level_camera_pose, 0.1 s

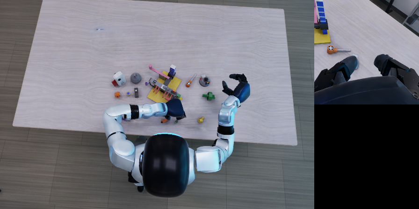R 326 818 309, -42 52 75, 75 -27 60, 28, tips -17 72 127, -16 107 125, -51 51 53. L 83 927 149, -1 98 -20, 100 2 3, 28, tips 3 65 126, 4 100 132, 43 43 56. Camera 996, 0 97 23, 100 0 0
R582704327458552575575473560028t500500500i500500500m500500500 L521732287499598480600502503028t500500500i500500500m500500500

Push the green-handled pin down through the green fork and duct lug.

R580701326452556567564470571035i500499500 L525737284500596473600501503032t500501500
